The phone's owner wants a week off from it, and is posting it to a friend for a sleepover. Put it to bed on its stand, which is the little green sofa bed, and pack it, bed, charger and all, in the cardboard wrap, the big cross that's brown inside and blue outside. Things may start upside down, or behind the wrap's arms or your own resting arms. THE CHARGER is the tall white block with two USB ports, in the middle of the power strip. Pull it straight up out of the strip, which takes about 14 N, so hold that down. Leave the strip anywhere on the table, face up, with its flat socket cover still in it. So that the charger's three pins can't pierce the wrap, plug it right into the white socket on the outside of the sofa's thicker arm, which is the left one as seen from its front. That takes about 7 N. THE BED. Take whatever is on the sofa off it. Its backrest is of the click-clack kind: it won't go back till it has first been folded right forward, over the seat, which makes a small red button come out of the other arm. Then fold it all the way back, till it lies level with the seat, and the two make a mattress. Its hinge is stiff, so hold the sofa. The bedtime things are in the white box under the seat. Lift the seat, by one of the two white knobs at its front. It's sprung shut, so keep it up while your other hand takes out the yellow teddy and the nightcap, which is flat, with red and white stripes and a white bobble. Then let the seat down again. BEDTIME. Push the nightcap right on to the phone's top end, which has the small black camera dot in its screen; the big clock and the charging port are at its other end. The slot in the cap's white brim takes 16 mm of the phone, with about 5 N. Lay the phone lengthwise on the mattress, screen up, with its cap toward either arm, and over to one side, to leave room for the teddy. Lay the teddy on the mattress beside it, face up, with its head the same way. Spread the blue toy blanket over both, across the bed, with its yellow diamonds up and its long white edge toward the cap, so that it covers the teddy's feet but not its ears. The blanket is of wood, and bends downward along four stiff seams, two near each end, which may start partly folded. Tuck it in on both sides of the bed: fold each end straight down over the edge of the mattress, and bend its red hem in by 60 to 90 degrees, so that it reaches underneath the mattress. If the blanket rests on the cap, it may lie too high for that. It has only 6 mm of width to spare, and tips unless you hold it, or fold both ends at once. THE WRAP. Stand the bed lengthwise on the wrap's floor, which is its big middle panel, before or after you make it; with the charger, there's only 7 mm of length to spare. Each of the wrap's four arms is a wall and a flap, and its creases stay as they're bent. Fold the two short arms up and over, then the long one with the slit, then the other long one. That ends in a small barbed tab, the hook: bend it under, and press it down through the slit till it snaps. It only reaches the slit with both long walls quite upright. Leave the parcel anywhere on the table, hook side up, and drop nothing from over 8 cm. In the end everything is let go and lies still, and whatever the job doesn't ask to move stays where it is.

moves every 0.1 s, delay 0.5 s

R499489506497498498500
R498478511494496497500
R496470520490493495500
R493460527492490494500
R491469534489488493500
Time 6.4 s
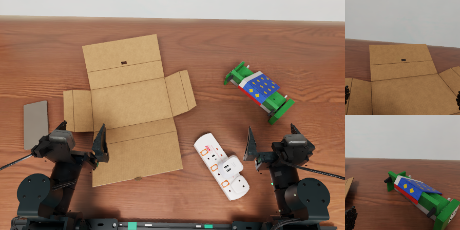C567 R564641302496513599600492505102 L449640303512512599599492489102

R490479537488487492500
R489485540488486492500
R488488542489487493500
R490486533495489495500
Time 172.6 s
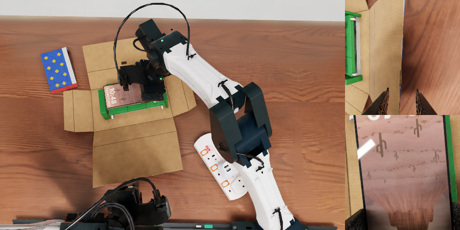C567 R478668342458591502480489597078 L482656266516578560517558420027

L492505506505499505500
L492505505505499505500
L492505505505499505500
L492505506505499505500
L492505506505499505500
L492505505505499505500
R500502500499501499490 L489509507507499507500
R500504500498501498490 L487514509508499509500
R500507500497501497490 L487514510507499509500
R499509500497501497490 L490511509507499508500
R499509500497502497490 L492509509506499507500
R499508500497502497490 L491510509506499506500
R500507501498502497490 L490509509506499506500
R500506502498502497490 L490509510506499507500
R501506501498502497490 L491508510505499506500
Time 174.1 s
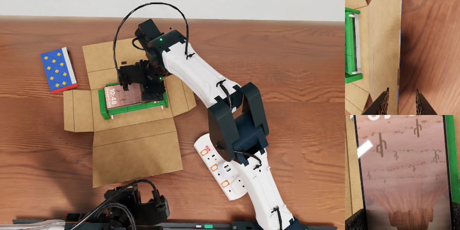C567 R478670342460592499480492598078 L481658267514577562516560421027

R501507501498503497490 L490509510505499506500
R501507501498502497490 L491509508504500506500
R501507501498502497490 L492507508504500505500
R501507501499501497490 L494505507504500504500
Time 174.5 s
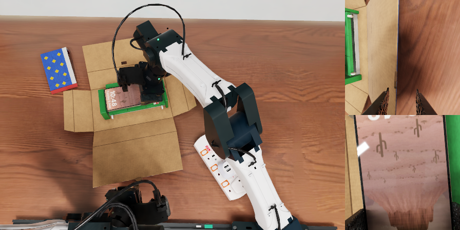C567 R478672342462592496480496598078 L481660267514577562516560422027

R502507501499501496490 L495503506503500503500
R502505501499501497490 L494504505503499503500
R501503502 L493505505503499504500
R502502501 L493505504503499504500
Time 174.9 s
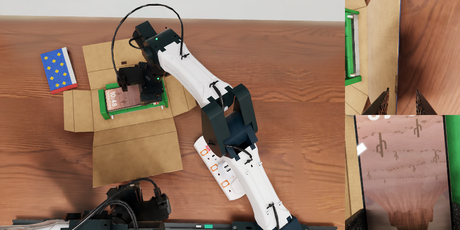C567 R478673342463593494480498598078 L482660269515577562516560422027

R502502501 L493505504503499504500
R502502500 L493505504503499504500
R502502500 L493505504503499504500
R502503500 L493505504503499505500
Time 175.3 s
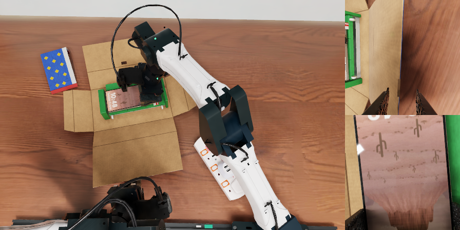C567 R478674342464593493480500598078 L482660269516576563517560422027

R502502500 L493505504503499505500
R502502500 L493505504503499505500
R502502500 L493505504503499504500
R502502500 L493505504503499504500
R502503500 L493505504503499504500
R502502501 L493505504503499504500
R502502500 L493505504503499504500
R502502500 L493505504503499504500
R502503500 L493505504503499504500
R502503500 L494503504502499503500
R503503499 L497501504
R503503499 L498500503
R503503499 L498500502
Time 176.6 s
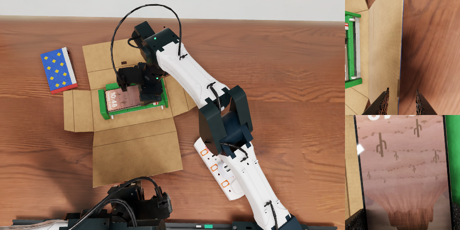C567 R478674342464593493480500598078 L482661269515576563516561422027

R503503499 L498500501
R503503499
R503503499
R502503500
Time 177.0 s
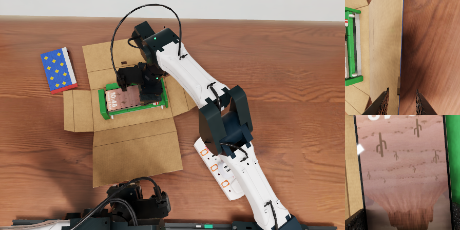C567 R478674342464593493480500598078 L481661270514576564516562423027

R502503499
R502503500500501498517 L498501503502500501500
R502503500500501498517 L498501505
R507489503501501500515 L499502506502500501500
R511476506501501502500 L500502506
R522469502501503502500 L500503505
R531464502502506503500 L501504504
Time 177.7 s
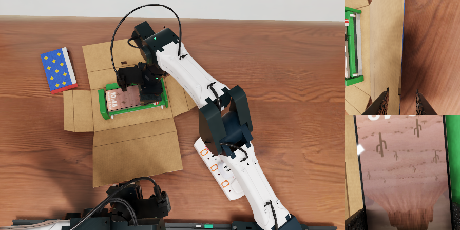C567 R478674342464593493480500598079 L481661270513576564516562423027

R531471500501506502500 L501502502
R534473499502508502467 L501502502
R538480494501509502467 L501503502
R545483489500510501483 L501503502
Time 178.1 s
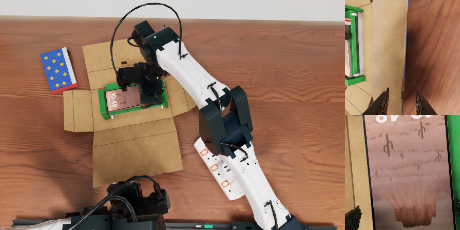C567 R479671341464593491480502598093 L480662272512575565516564424027

R548485490500511501500 L500503501
R549488490501510501500 L500502500
R548493489500509500500
R549499488500509500500
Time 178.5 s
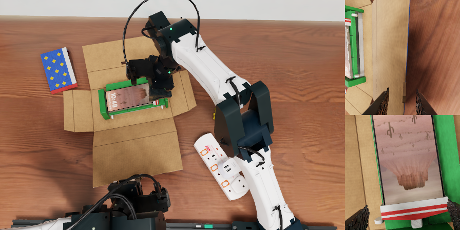C567 R488664340460592494486500599062 L481663273513574566516564425027

R549502488500509500500
R548503487500508500500
R547505487501508500500
R546507487501507500500
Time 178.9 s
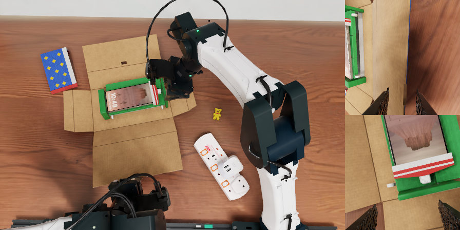C567 R502661338458591499496500600061 L480663273512574566515564425027

R546509486500507500500
R544513487501507500500
R543517486501507501500
R540518485500507501500
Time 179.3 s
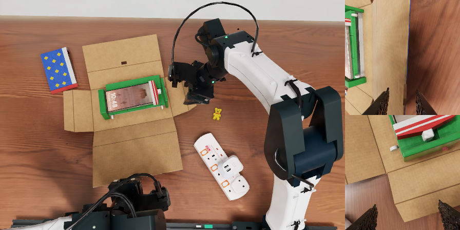C567 R516662335458590502506500600061 L480663273512574566515564425027

R528512487500505500500
R523511489501504500500
R520511491501504500500
R522513490500505499500
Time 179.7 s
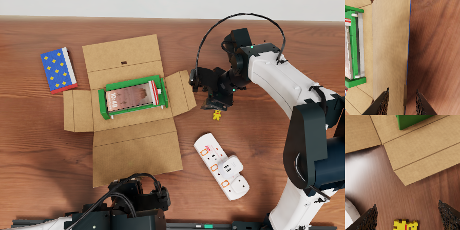C567 R530666333457590506515500599061 L480663273512574566515564425027

R520513490500504499500
R516511490500503499500
R511511491
R508511492499502499500
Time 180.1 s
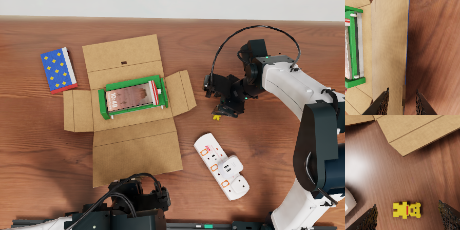C567 R537671331456589509521501598061 L481664273513575565515564424027

R506512492
R506514492498502498500
R506517491497502498500
R506518490496502498500
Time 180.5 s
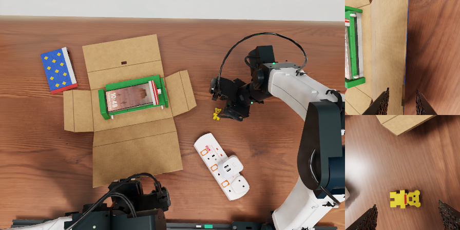C567 R541674331456589511524500597061 L481664273513575565515564424027

R506518489495502498500
R506517488495502498500
R506516488495502498500
R506515488495502498500
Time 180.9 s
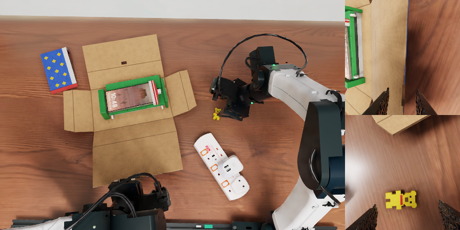C567 R541674332456589513524498597061 L481664273513575565515564424027

R506515488495502498500
R506515488495502498500
R506515488496502498500
R506515488496502498500
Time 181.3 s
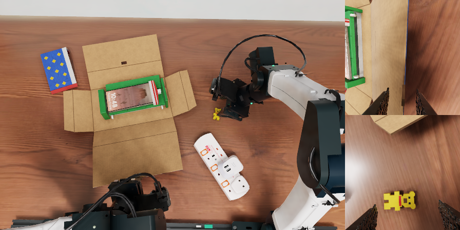C567 R541675332456589513524498597061 L481664273513575565515564424027

R505512491496502498500
R505509494497502498500
R505509494497502498500
R505508494497502498500
R505508494497502498500
R505508494497502498500
R505508494497502498500
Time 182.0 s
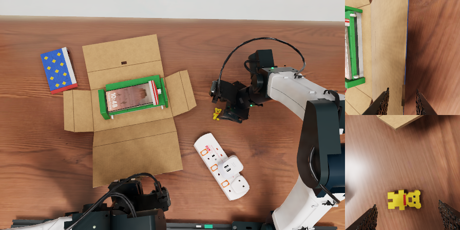C567 R541677331456589512524499597061 L481664273513575565515564424027

R505508494497502498500
R505508494497502498500
R505506496498502498500
R504504498
R503501500
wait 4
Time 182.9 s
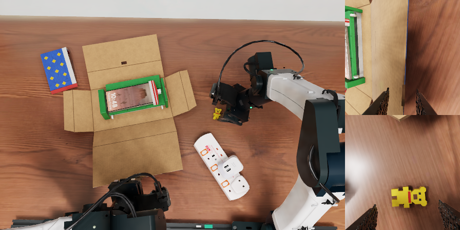C567 R542679329458590510525501597061 L481664273513575565515564424027

hold
hold
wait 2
R498503501501501502500 L500500500500500500474
R497505502501501504500 L500500500500500500474
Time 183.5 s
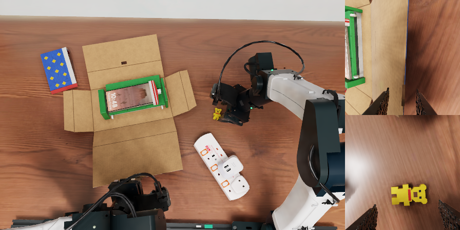C567 R542679329458590510526502597061 L481664273513575565515564424027

R495508501500501506500 L500500500500500500493
R493510501500501507500
R493508499499501506500
R491505498498500505500
R490504499499499504500
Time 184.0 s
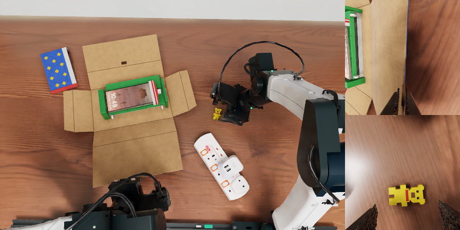C567 R543680330458590512527500596061 L481664273513575565515564424003

R489504500500499503500
R489504498499499503500
R491505498498499503500
R491507498499499503500
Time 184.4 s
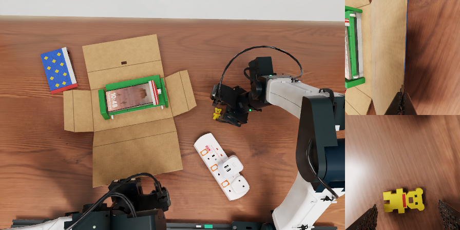C567 R542683331455588513528500596061 L481664273513575565515564424003

R491505499
R491502497
R491500497499498502500
R491500497499498502500
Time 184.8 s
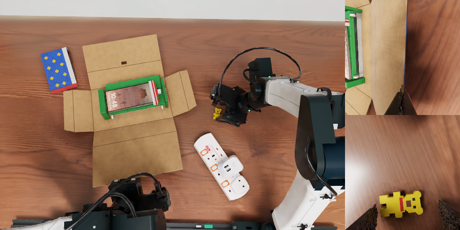C567 R542684331455588514530500596061 L481664273513575565515564424003

R491500497499498502500
R491500497499498502500
R492500497499498502500
R492500498499498502500
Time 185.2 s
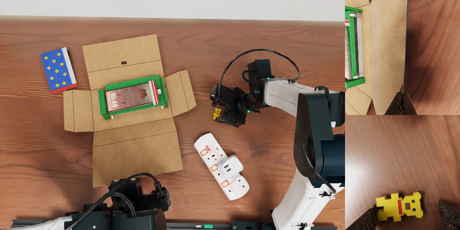C567 R541685332454588514530500595061 L481664273513575565515564424003

R492500498499498502500
R492500498499498502500
R492500498499498502500
R492500498499498502500
R493500498
R495499499
R497499500
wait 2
R499499500500500500464 L504493501496500496498
R499499500500500500464 L507486503492500492498
R500499501500500500482 L506486503488501492498
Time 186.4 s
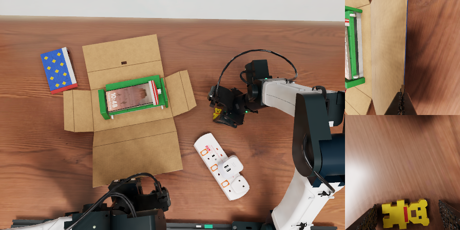C567 R540685331453587513529501596061 L481664273513575565515564424003

R501499501500500500486 L506487502486501493498
R501499501500500500486 L507489501485501493498
R501499501501500500486 L507490500485501494498
L506492500484501494498
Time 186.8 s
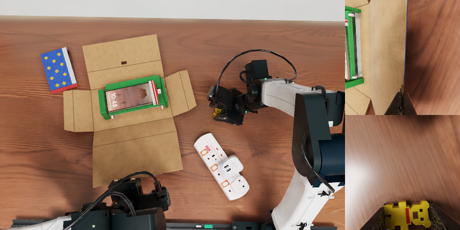C567 R539685331452587513529501596039 L480664273513577562516560422003

L506493500484501495498
L506494500484502495498
L506494500484502495498
L506493500484502494498
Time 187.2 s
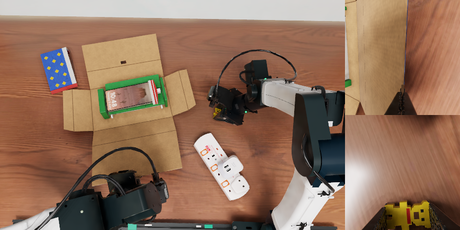C567 R539685331452587513529501596039 L480663274516586549518546413002

L506493500484502494498
L505493500484502494498
L505494500484502494498
L505494501485502494498
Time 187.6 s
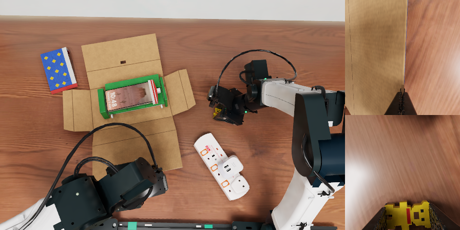C567 R539685331452587513529501596039 L480663274519592533520530407002

L506494501485502494498
L505494501485502494498
L505494502485502494498
L506494503485502494498
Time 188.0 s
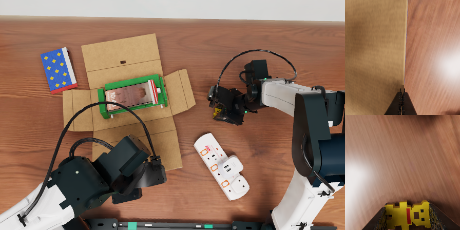C567 R539685331452587513529501596039 L480662275523596516520511403002

L506494503485501494498
L506494504486501494498
L505494504486501494498
L505495504486501494498
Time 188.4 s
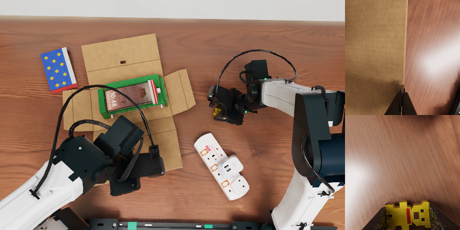C567 R539685331452587513529501596039 L480662275526596499521493402002

L504497503486501494498
L504499502486501495498
L503500500486501495498
L503498501491501496498
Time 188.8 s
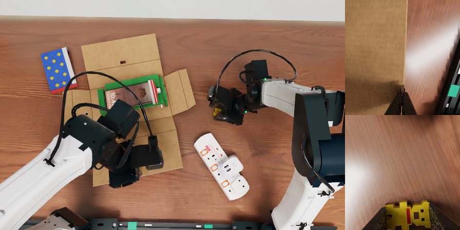C567 R539685331452587513529501596039 L480662275530594482520475405003

L503496502496501497498
L502495502
L502495502
L503495502
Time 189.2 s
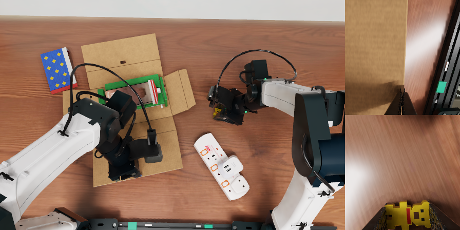C567 R539685331452587513529501596039 L480663275534588466519458411003

L503495502
L503495502
L503495502
L503495502
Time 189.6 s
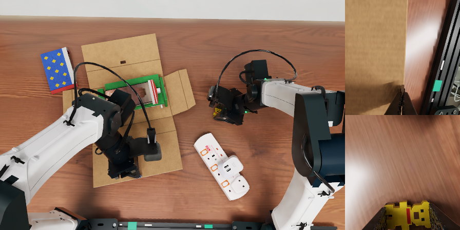C567 R539685331452587513529501596039 L480664275534586463518455412003

L503495502
L503496502
L503497501
L503498501
L503498501
L503498501
L503498501
L503498501
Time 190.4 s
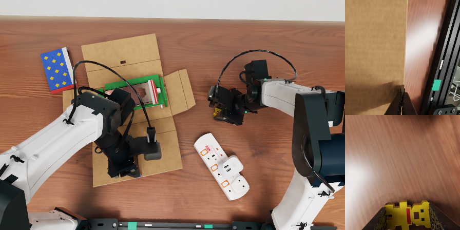C567 R539685331452587513529501596039 L480663275534586462518455413003

L502498501
L502498501
L502499501
L502499501
L502499501
L502499501
L502499501
L502499501
R499485505502500500490 L501499501501500499518
R499471509504500500490 L500500501501500500518
R499464513506500500490 L500500500500500500512
R497458518507501499490 L499501499
R495456519506502498490 L498502499
R484454519503507497490 L493493504500499502500
R472453521501511496490 L488484509500499503500
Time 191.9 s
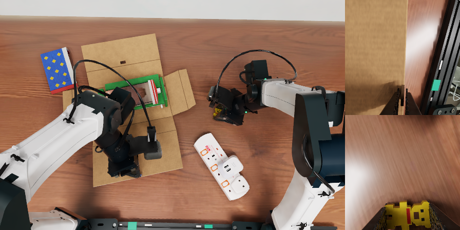C567 R540684329453587512529503596039 L480663276534586462517455412019

R468463521498514496490 L479483520502494504540
R471473521497517496490 L472489528504490506540
R477482519496517496490 L469495528504488507540
R478484518496518496490 L467497528503487509540
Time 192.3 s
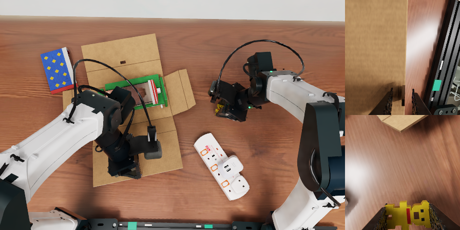C567 R539674331455588513529501596039 L480662276534586462517454413019

R476485518496518497490 L466497528502486509531
R476489517496517497490 L466498528502485509512
R475491517496517497490 L467499529503484509500
R475492518497518497490 L467500529503483510500
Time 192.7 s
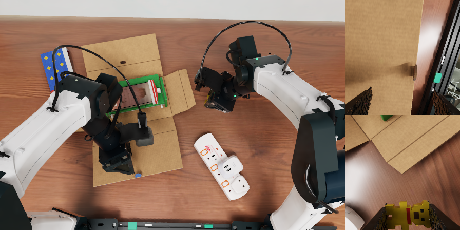C567 R528665334461591514539502592039 L474656285536588468527458413071

R475492518498518497490 L467501530502483509500
R475493518498518497490 L467501530502482509500
R474494518499518497490 L466502531502481509500
R476495518499518498490 L469502528502482508500
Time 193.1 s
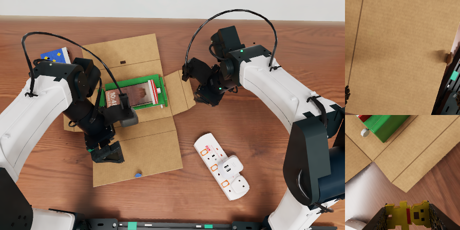C567 R521661336467593515550504586039 L465654295535591478541464417102

R475496517500518498490 L468503529502481508500
R474496518501519498490 L467504530502480508500
R476497517501518498490 L470504527501481508500
R475498517501518499490 L469504527501480507500
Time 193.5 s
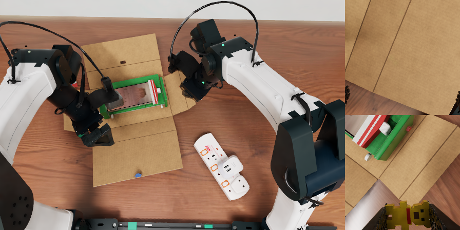C567 R512658339473595518561503579039 L456653306532594487557470423102

R474499518502519499490 L468505529502479507500
R476500517502517499490 L470505527502480507500
R475502516502518500490 L470506526501480507500
R474502517503519500490 L469506528502478506500
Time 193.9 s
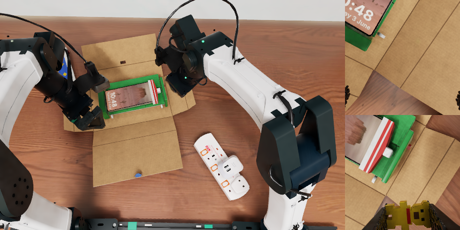C567 R504656341478595521571501570039 L447653316528596496571477433102

R477503516503517501490 L470506525501480506500
R476504516504518501490 L469506525501478506500
R474505516504518501490 L468507528502478506500
R477505516504517501490 L471507525502479505500
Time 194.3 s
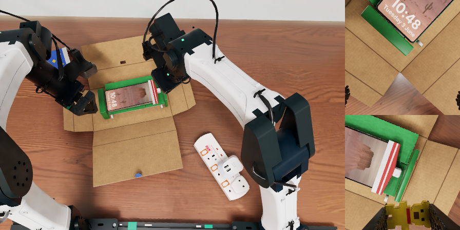C567 R496656344482595524580500560039 L439654326523597504582483445102

R476508515505517502490 L470509525501478505500
R475509516505518503490 L469509527502477505500
R477509515505517503490 L471508525502479505500
R478511516505516503490 L470510524502478505500
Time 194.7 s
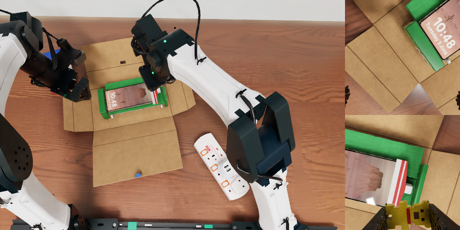C567 R488656347486594529588498548039 L431655337518598513591489460102

R479513517505515503490 L468510527503477505500
R482512517505514502490 L471510523502478504500
R488516517503511501490 L470512523502477504500
R492519517502509501490 L468513527503476504500
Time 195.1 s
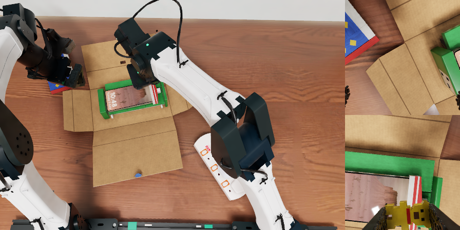C567 R481659349488593534593499536039 L424657347512597519597493476102

R494517516502507501490 L471512523503478504500
R495519514501505500490 L470514522502477504500
R495518513501503500490 L469514524503476504500
R497516511501503500490 L471513524504478504500
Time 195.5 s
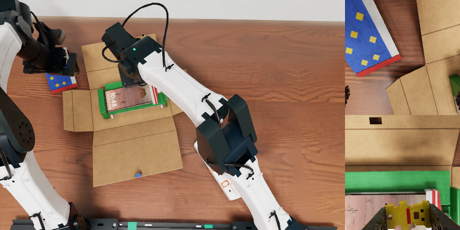C567 R475662353490592538596499526039 L417659356505597525600496493102

R498512509 L473515518502480503500
R497507508502503500490 L476514515502482503500
R497504508502502501490 L478513514502484503500
R497504508502503501490 L480512511501486503500
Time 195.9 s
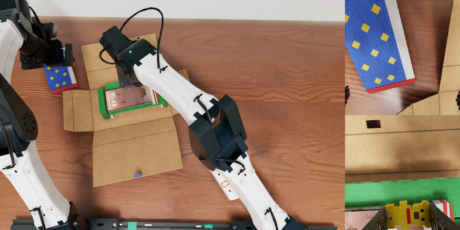C567 R473667355491592538597500524039 L411663366498595531599499511102

R498504508502503501490 L483509507500488502500
R497504508502502501490 L485510504500490502500
R497504508502502501490 L487511501499492502500
R497504508502502501490 L488513500499494502500
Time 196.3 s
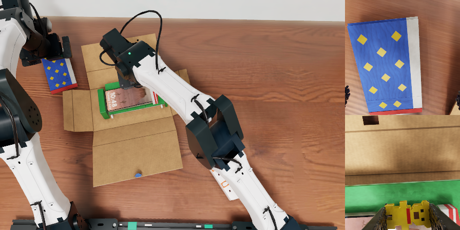C567 R473669355492592537597499524039 L406667373492594533597499524102

R497504508502502501490 L489513501499494502500
R497504508502502501490 L489513501499495502500
R498504506 L489513501499495501500
R500503505 L489510500500495502500
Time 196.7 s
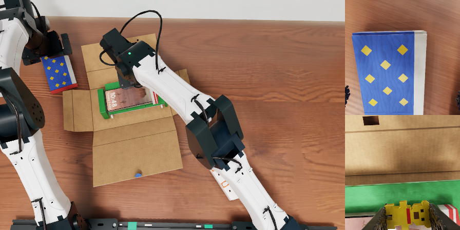C567 R473669355492592537597499524039 L404669376490594533596499529102

R501500504 L489507500500495502500
R501499503 L491506498499495502500
R501499503 L491506496499495501500
R501500503 L491506496499495501500
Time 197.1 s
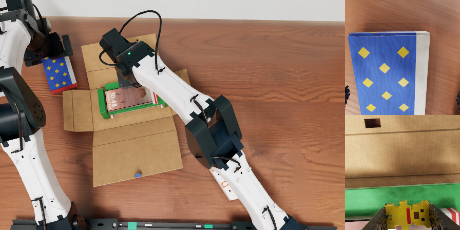C567 R473671356491592538597500524039 L404671376490594533595499530102

R501500503 L491507496498495501500
R501500503 L492506496498495501500
R501500503 L492506497499495501500
R501500503 L492506497499495501500
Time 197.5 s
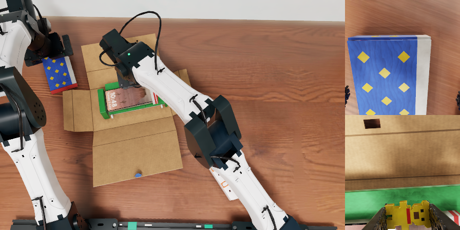C567 R473671356491592538597500523039 L403672377490594534595499530102

R501500503 L492507496499495501500
R501500502 L492507496499495501500
L492507496498495501500
L492507495498495501500
L492507496498495501500
L492507496498495501500
